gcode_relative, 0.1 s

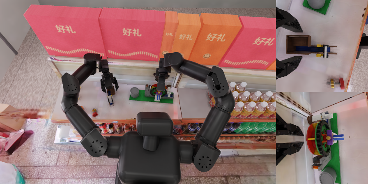R 525 -69 154, 33 -3 -94, 7 100 -1, 17. L 470 294 51, -10 -4 -99, -32 95 -1, 75. Camera -167 46 1088, 53 3 -85, 8 -100 1

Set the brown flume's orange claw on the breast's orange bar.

T1 G91 G1 X0.0 Y0.0 Z0.0 A0.0 B0.0 C0.0 S18.3
T2 G91 G1 X-0.5 Y0.0 Z-1.3 A0.0 B0.0 C0.0 S74.4
